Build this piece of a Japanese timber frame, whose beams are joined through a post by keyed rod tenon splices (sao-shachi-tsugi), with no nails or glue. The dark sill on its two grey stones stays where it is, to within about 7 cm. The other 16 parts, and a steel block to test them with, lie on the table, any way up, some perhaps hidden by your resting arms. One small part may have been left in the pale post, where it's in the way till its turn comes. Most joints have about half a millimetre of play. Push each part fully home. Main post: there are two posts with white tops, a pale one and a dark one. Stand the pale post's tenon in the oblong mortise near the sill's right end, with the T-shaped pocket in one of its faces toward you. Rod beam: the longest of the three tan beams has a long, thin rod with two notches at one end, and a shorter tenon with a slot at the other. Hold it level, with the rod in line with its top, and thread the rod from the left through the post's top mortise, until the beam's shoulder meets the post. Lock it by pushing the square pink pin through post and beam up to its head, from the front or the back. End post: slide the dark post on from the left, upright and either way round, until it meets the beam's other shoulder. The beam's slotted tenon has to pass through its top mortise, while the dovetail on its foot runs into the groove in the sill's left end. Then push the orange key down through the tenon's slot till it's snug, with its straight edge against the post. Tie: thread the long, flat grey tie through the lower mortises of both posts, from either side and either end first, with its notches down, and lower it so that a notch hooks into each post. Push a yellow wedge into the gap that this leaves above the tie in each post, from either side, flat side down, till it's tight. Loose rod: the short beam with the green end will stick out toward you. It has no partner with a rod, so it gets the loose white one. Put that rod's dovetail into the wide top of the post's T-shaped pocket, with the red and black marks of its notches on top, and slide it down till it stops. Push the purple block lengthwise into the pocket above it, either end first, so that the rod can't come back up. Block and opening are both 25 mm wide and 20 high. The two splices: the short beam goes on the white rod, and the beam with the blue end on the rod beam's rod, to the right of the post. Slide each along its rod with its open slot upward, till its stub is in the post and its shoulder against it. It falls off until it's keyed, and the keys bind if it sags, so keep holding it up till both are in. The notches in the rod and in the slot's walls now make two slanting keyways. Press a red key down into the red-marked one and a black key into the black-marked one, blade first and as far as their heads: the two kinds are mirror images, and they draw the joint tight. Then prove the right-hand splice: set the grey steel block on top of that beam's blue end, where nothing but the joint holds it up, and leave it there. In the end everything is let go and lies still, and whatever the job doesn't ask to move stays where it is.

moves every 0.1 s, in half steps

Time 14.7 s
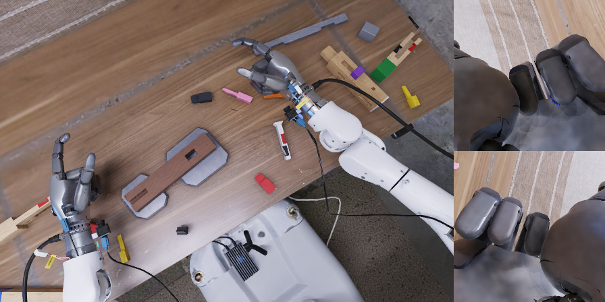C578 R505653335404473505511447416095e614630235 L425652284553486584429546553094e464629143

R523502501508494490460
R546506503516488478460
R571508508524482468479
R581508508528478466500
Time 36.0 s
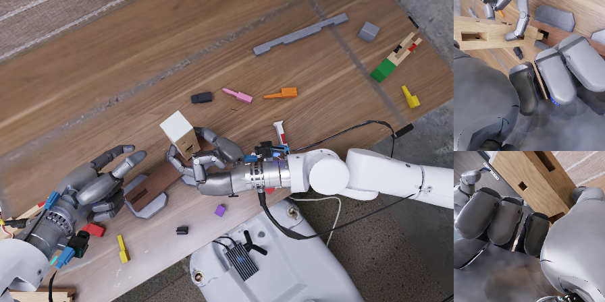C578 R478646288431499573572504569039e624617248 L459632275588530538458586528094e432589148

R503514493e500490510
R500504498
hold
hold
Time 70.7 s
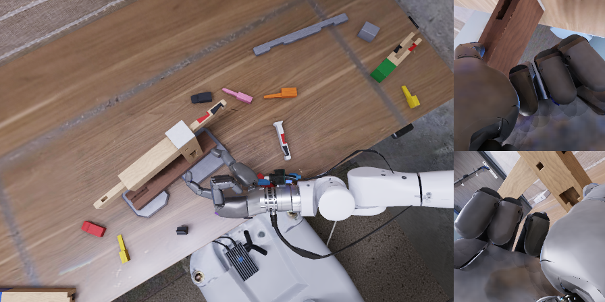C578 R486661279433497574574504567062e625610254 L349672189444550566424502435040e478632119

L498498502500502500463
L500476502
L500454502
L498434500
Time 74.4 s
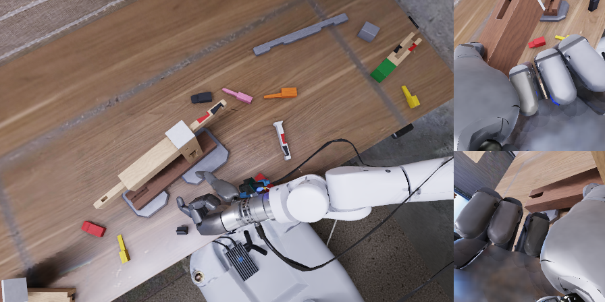C578 R477673267428530563562485577062e616606261 L389643208512508599539591488040e442587109

L562540554531490444490
L568540559533488444490
L570538563535486444490
L573536564538484445490
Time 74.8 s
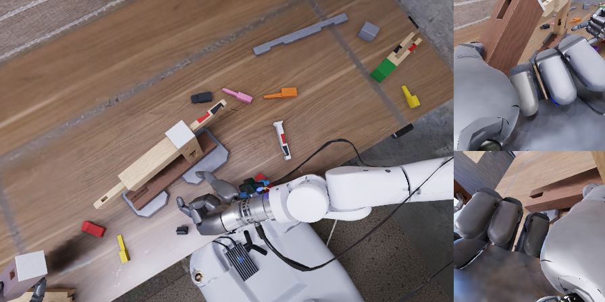C578 R477673267428530563562485577062e616606261 L402649220500481598570570513040e444599114

L573536566538482447490
Re497492507 L576534568540480447490e548588525
Re497490507 L576532568542478448490e559590528
L577534568541478451490
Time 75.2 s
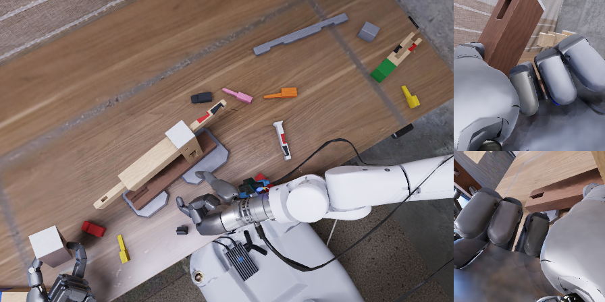C578 R477673267428530563562485577062e615605262 L415655233475459588585535540040e455616119

L577534566539476453490
L571526565538474457490
L558516551528480470490
L544504542520486479490
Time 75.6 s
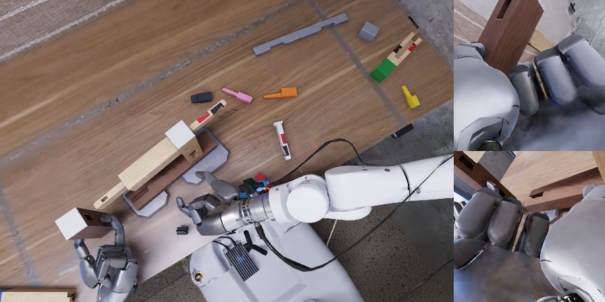C578 R477673267428530563562485577062e615605262 L428661244452451573582504557040e469630126

L524496528512490489490
L519496521509494492490
L510494508505498495490
L507498503
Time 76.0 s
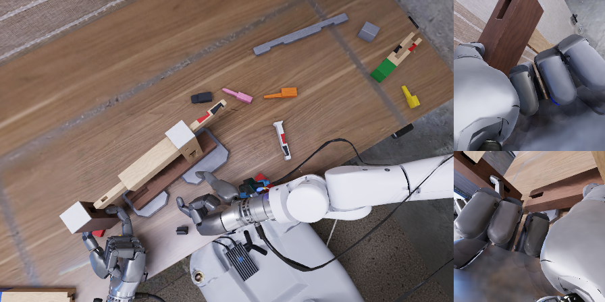C578 R477673267428530563562485577062e615605262 L430661247447450569580498560040e473633129

L504498501
L504498501
L504498501
L504498501
L504496501
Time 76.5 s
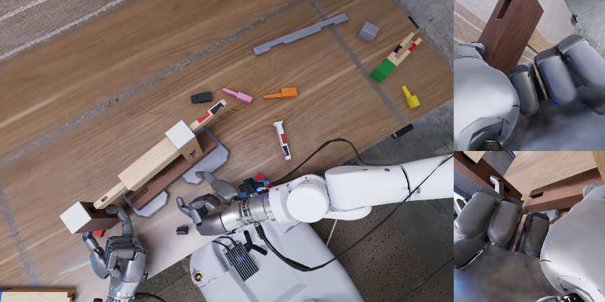C578 R477673267428530563562485577062e615605262 L430661247447450569580498560040e473633129

L502498502
hold
hold
hold
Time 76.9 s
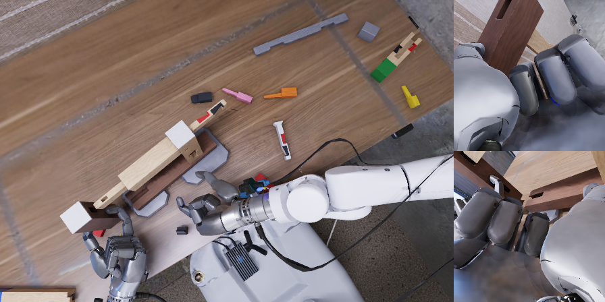C578 R477673267428530563562485577062e615605262 L430661247447450569580498560040e474633129

hold
L505502503502500498490
L507506505501500494490
L509506504
L507504505
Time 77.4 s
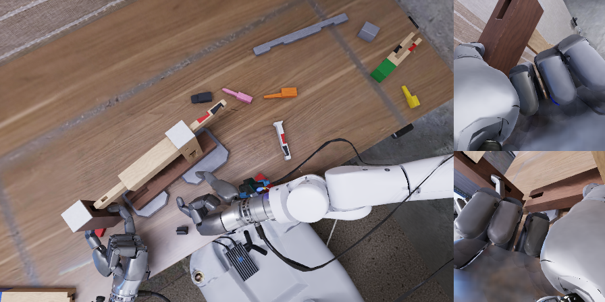C578 R477673267428530563562485577062e615605262 L431661248446451568580495560040e474633129

L507504505
L507504505
L507502503
L505500503
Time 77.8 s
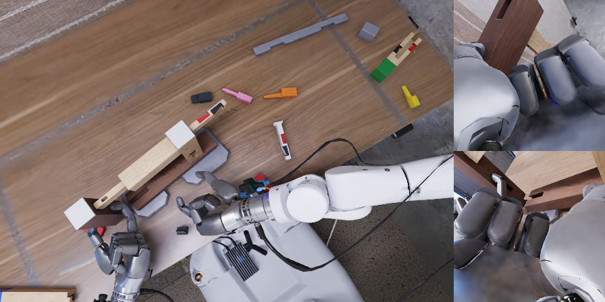C578 R477673267428530563562485577062e615605262 L433661249446451568580495560040e475633129

L507502503
L507502503
L505502503
L504502501
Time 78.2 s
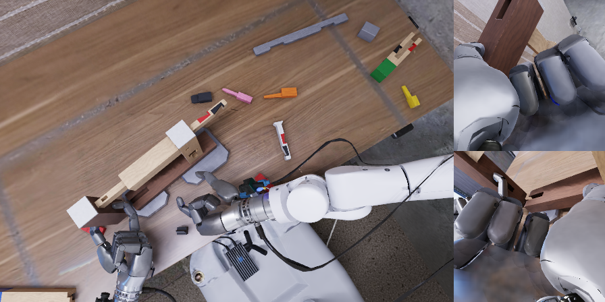C578 R477673267428530563562485577062e615605262 L434661250446451569580495559040e475634129

L507502505
L509502506
L507502503
hold
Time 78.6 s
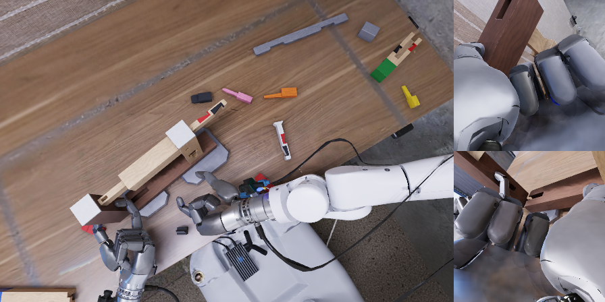C578 R477673267428530563562485577062e615605262 L435661251446451569580495559040e476634129

hold
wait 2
L502498502500500502490
L507494505499500506490
L507492505
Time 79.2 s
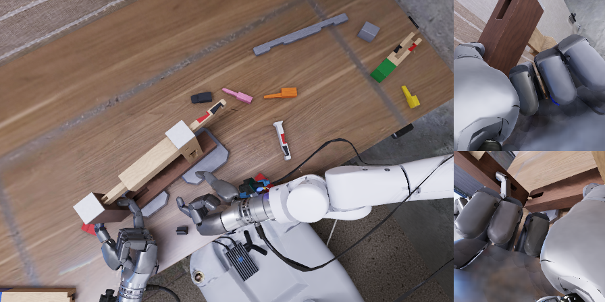C578 R477673267428530563562485577062e615605262 L436661251448450569581497559040e477634129

L503492504
L502498502
L505500503
L505500503
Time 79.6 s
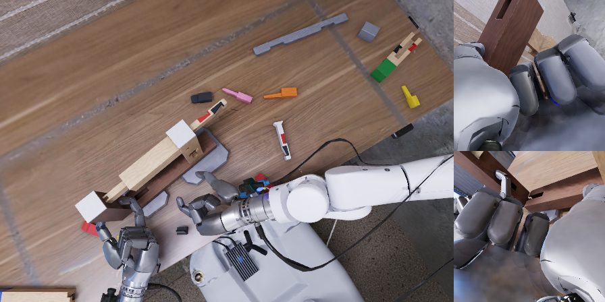C578 R477673267428530563562485577062e615605262 L437660252448450569580498559040e477634128

L503498504
L505498503
L505498505
L507500505
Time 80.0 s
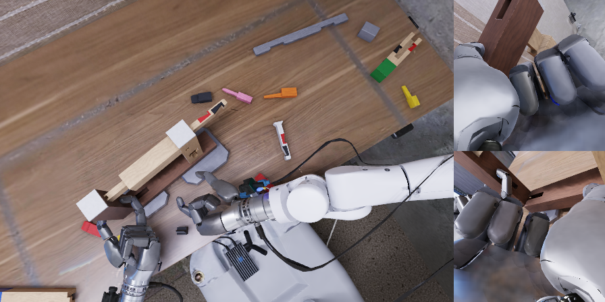C578 R477673267428530563562485577062e615605262 L438660252447450569580498560040e478635129

L509500506
L510500508
L510500508
L512500510
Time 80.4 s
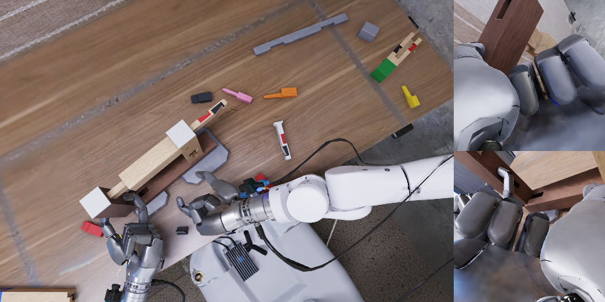C578 R477673267428530563562485577062e615605262 L439660254447450569580498560040e479635129

L514500509
L514500509
L512500510
L512500510
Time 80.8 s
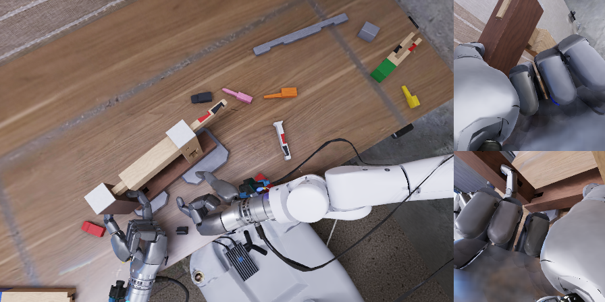C578 R477673267428530563562485577062e615605262 L441660255447450569580498560040e480635129

L512500510
L514500509
L514500509
L512500510
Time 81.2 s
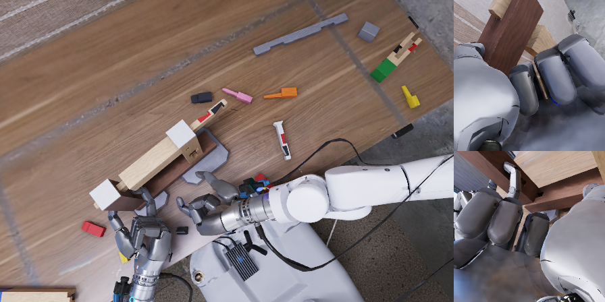C578 R477673267428530563562485577062e615605262 L443660257447450569580498560040e481636130

L512500510
L514500509
L514500509
L509500506
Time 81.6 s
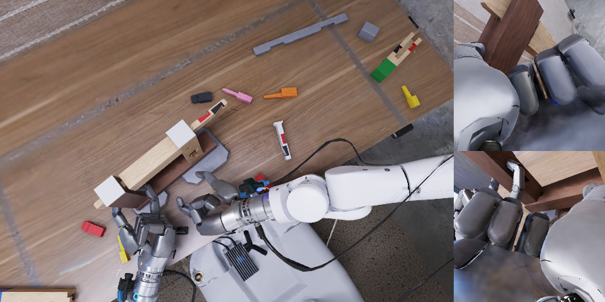C578 R477673267428530563562485577062e615605262 L445660259447450569580498560040e482636130

L508500507
L507500505
L509500506
L508500507
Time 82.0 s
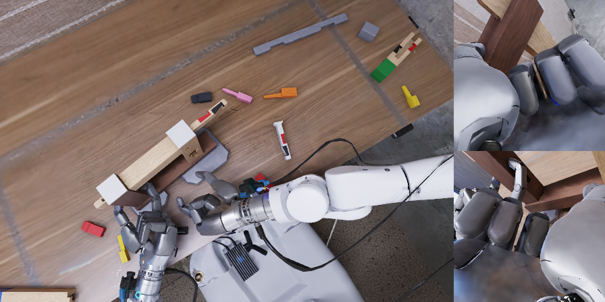C578 R477673267428530563562485577062e615605262 L446660260447450569580498560040e483637131

L507500505
L509500504
L511500506500504500490
L513500505
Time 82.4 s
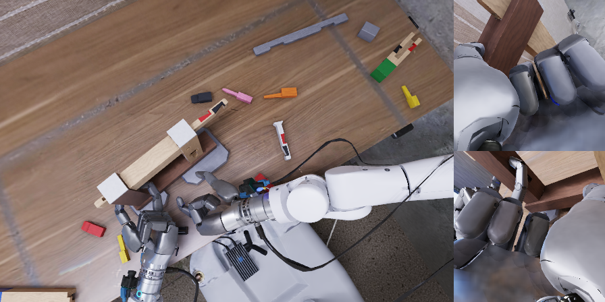C578 R477673267428530563562485577062e615605262 L447660260447450568580497560040e483637131

L515500505
L500500500500500500490
hold
hold
hold
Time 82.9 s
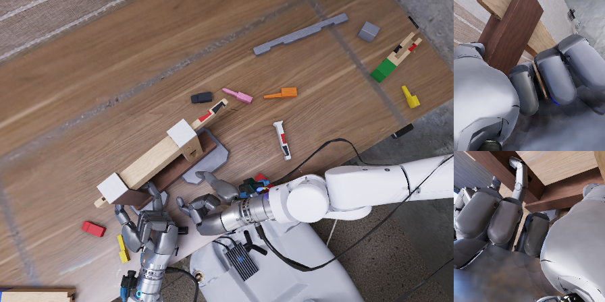C578 R477673267428530563562485577062e616605262 L447660260447450569580497560040e483637131

R512500510491510504490 L502500502500500500527
R525498521481520508490 L502500502500500500527
R534500526478526511495 L502500500500500500524
R532494526476528511500
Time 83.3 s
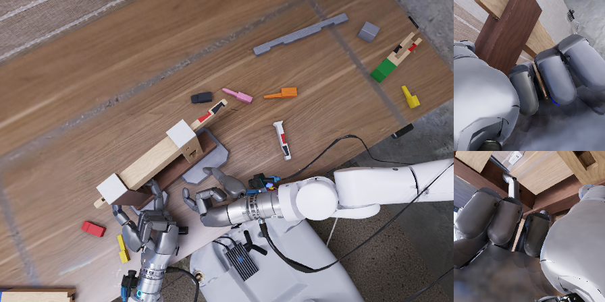C578 R482673271436535569573499568054e620605260 L447660260447450568580497560062e483637130

R534496524476530511500 L512496481
R532494526476530511500 L525490464
R532496524476528511500 L531492455
R532494526476528511500 L529496455
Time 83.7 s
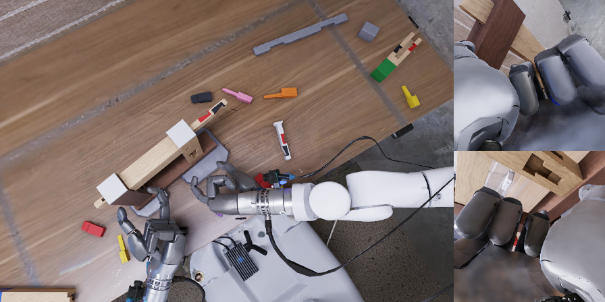C578 R489673277449544574585515550054e625606257 L452657255447449568580497560062e487636124

R532494528476528511500 L519498465
R532494526476530511500 L513500475
R540492533470536514500 L503502487
R544492534466540515500 L501504494
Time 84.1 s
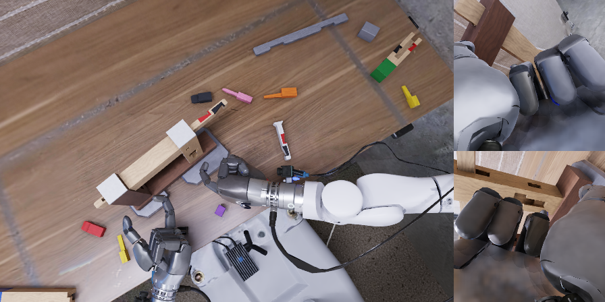C578 R497673283463556574592531523054e630606254 L454656251447449568580497559062e489636119

R550492543464544516500 L497504496
R552490542461546518500 L497504496
R552490544461546518500 L497504496
R552490544461546518500 L497502496
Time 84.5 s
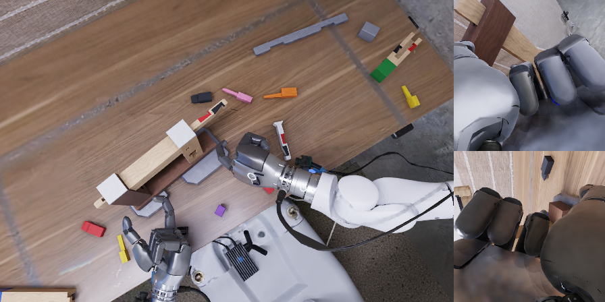C578 R508672293480573565589542481054e634604252 L454656251447450568580497560062e489636119

R550488545461546518500
R550488545461548518500
R550486545463548520500e512498491
R550486545463548520500e513496493
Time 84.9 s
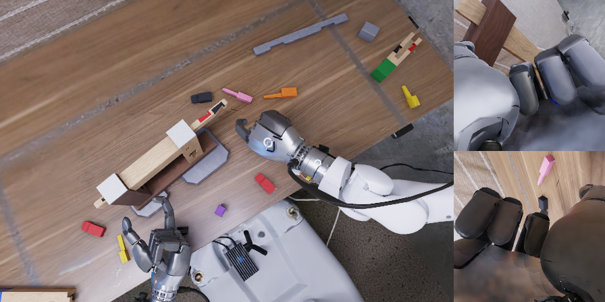C578 R520672301489588546569540440054e636603251 L454657251447450568580497560062e489636118

R553486548461548518500
R549484549463546518500
R549482551463546518500
R548480553463548520500
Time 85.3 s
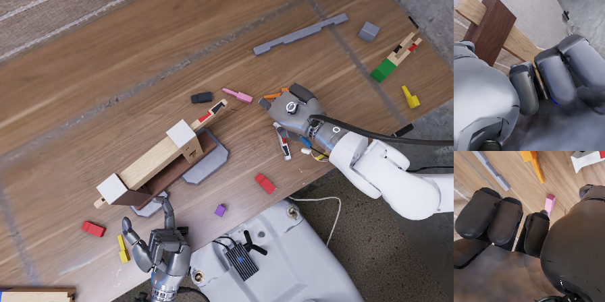C578 R531672310490597521539523411054e638600252 L454657251447450568580497560062e489636118

R546476554467546519500
R543478550469542517500
R531486541478530513500
R520494537488522509500e498506498
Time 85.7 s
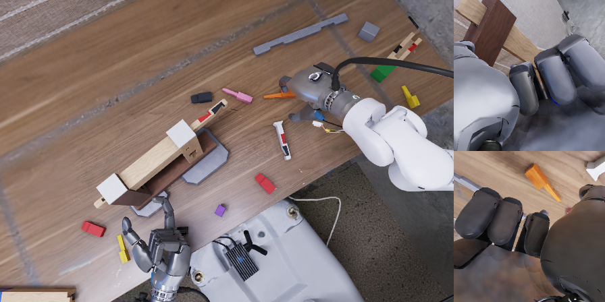C578 R539671318484599504512506401054e638597253 L454657251447450568580497560062e489636118

R513502522493514506500e497512496
R509506512493510504500
R504502507 Le507504505
R499498504 Le507504505
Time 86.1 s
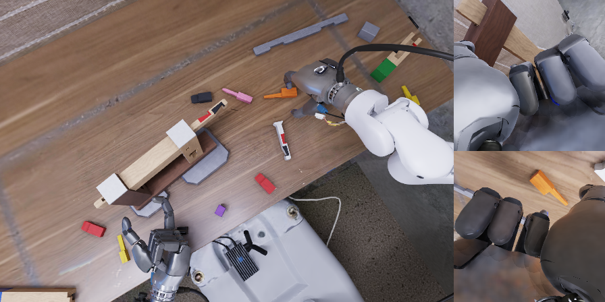C578 R541672320482598500506501400054e638598253 L454657251447450569580497560062e490636119

R496496503
R496496501
R498496500
hold
hold
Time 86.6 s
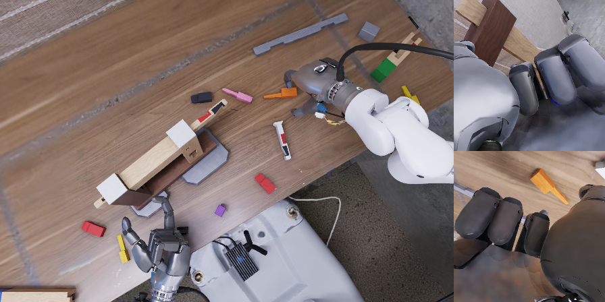C578 R541671320482598500506502400054e638598253 L454656251447450568580497560062e490636119

hold
hold
R503520522502502500500
R506540546
R513548550500504500500
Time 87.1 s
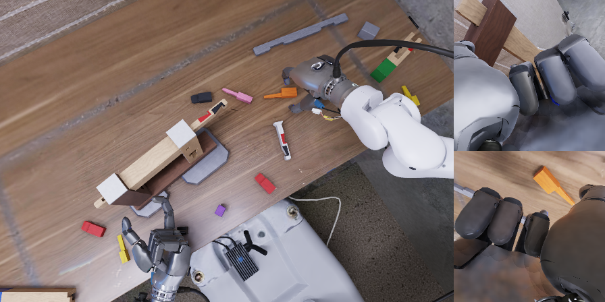C578 R541676325482598501506502400054e636600253 L454656251447450568580497560062e490636119

R516552548500506500500
R516556546
R513548534
R516544519500504498488
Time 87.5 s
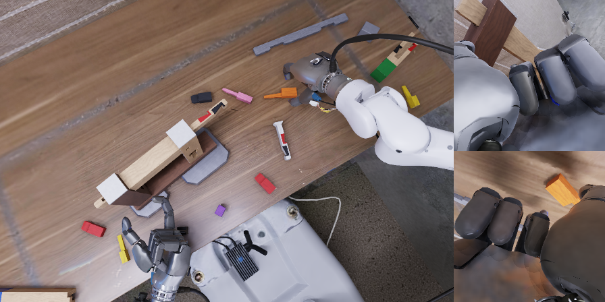C578 R543685333481598502503503400050e633603254 L454656251447450568580497560062e490636119

R514544507500502498488
R510538498500500498489
R509528494500500498495
R503514495500500500488
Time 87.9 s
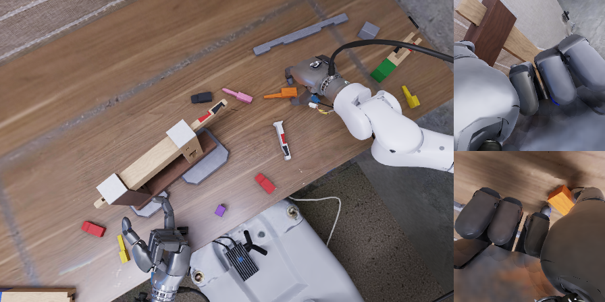C578 R545690333482598503502503400032e632605253 L454656251447450568580497560062e490636119

R502510498500500500490
R502510498498500500484
R502508498498498498489
R502508498500498498481
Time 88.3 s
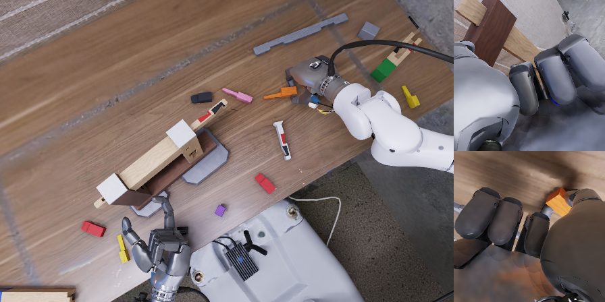C578 R545691333481598503503503400021e632605253 L454656251447450568580497560062e490636119

R504508497500500498481
R503508495498500500481
R503508495
R503508495
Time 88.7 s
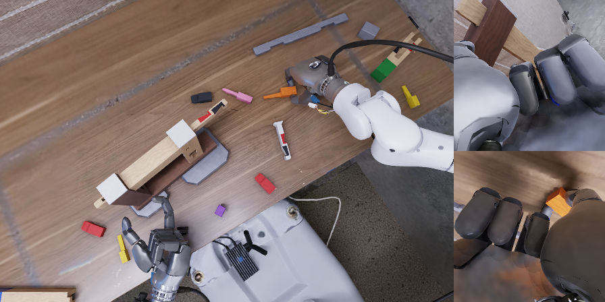C578 R544691333481598503503503400021e632605253 L454656251447450568580497560062e490636119

R503484495
R504462497
R500442500
R495432505
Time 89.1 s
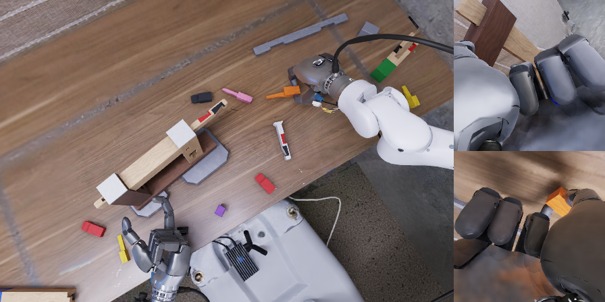C578 R546685332482598501503501400021e634603254 L454656251447450568580497560062e490636119

R495454505
R495480505
R498496502
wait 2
R498496502
R498496502
R475468499506492501490 L500482490497500515500
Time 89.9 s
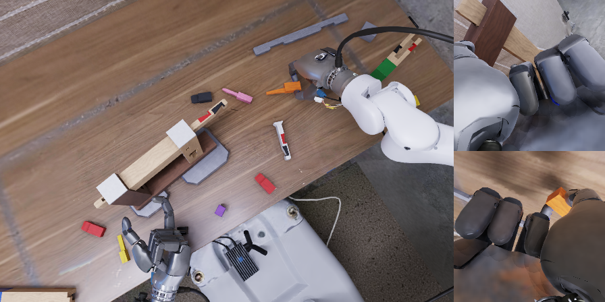C578 R545680333482598502503503400021e635601254 L454656250448449569580499560062e490636118

R451440498511484502490 L497462478494502528500
R427418493515478503490 L490448471493500534500
R424416487515476503490 L488446472494500538500
R416414481515472503490 L486446474494500540500
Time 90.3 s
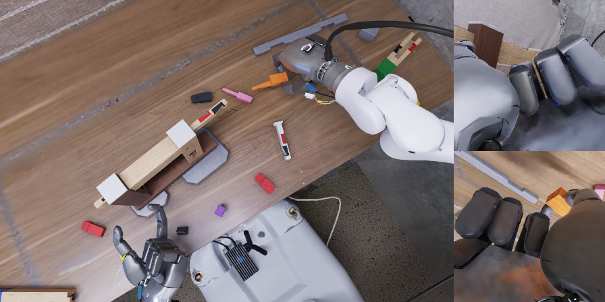C578 R532665331480597509518513402021e633599256 L453648246462442572578521558062e489633110

R414412479517472503490 L483446475492500540500
R411410476519472504490 L481444479492500540500
R408412468519470504490 L482444481493502542500
R409414464521468502490 L480446484493502542500
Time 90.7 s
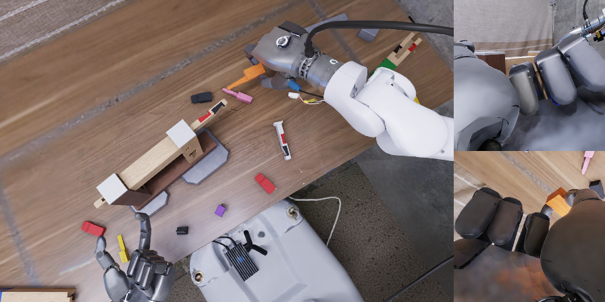C578 R515647327475595518537526411021e630597259 L450638242480438576569546556062e486628103

R410414462521468502490 L479446486491500543500
R411416455523468501490 L477446488493500542500
R412416453523468501490 L476446491493502542500
R413418445523466501490 L473450496493502542500
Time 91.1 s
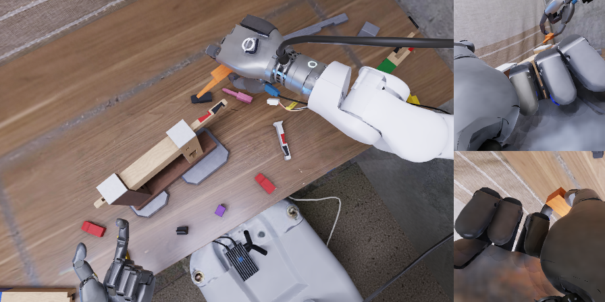C578 R497631319470591527555540426021e625596263 L446629240499440580552568551062e481624099

R414418442526466499490 L473448499493502542500
R415424436528466498490 L472450502493500544500
R414426432528466498490 L468446505493500546500
R419432427530464498490 L465446509491502547500
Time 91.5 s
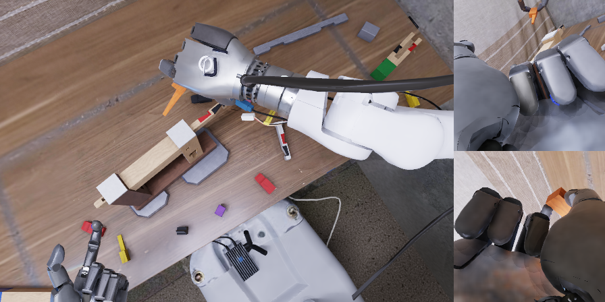C578 R481616307463585537570552451021e618595267 L440621240517448584529584546062e474620099

R420432423534462497490 L462444514492502549500
R421442414538462496490e450502515 L459442519491502553500
R422446408540462496490e446502513 L455440522491502555500
R428460409540462494490 L451440529491504557500
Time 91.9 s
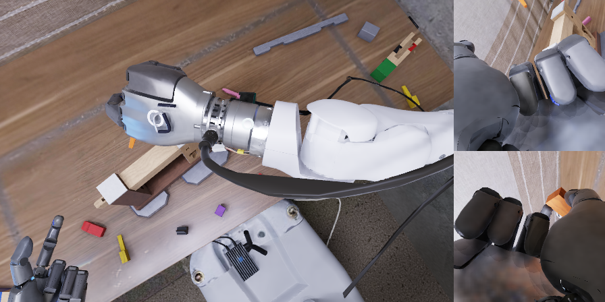C578 R465604290455575548580558486021e609595270 L431612244534465587497592539062e463614101

R435466414543464493490 L450444533491504557500
R448486425539470492490 L458454531493502544500
R455496434533474493490 L467462527495502534500
R464504444533478493490 L480478521495502524500
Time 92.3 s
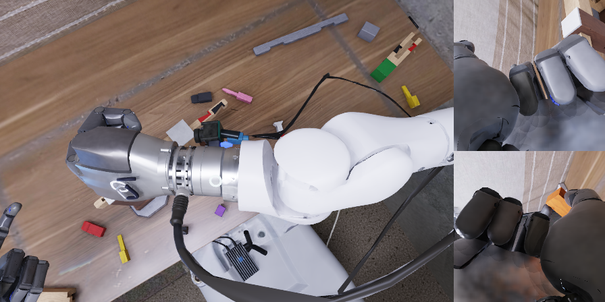C578 R456600278448564557583554515021e601593272 L423606248542480588472590534062e454608106

R467508448533480493490 L485484517497502517500
R466518446535478493490 L494492511498502511500
R464522444539478492490 L499494506
R464538444549478490490 L503496504
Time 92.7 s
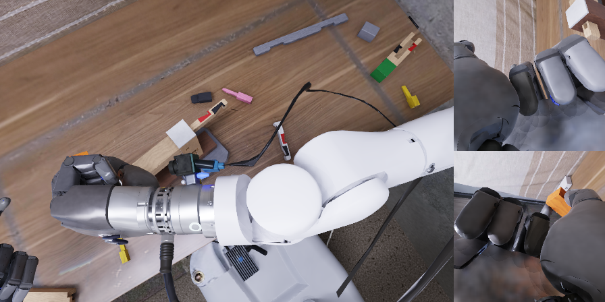C578 R448602267440546566580540544021e593592273 L421604250544485588465588533062e451605108

R461546443555478490490
R467560450553480489490
R471566457551484489490
R481564475537490492490e477520486
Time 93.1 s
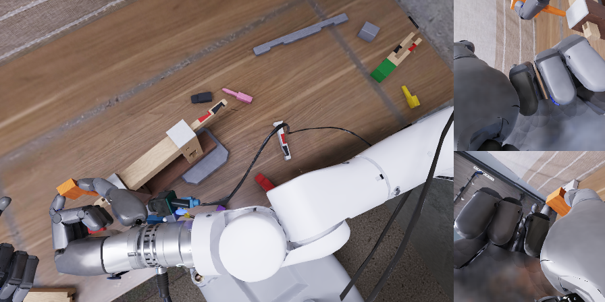C578 R441611259434523572575516564021e586593272 L421604250545485588465588533062e451605108

R488562482522494495490e487524486
R494548491512498498490
R496536491507498496490
R496516493
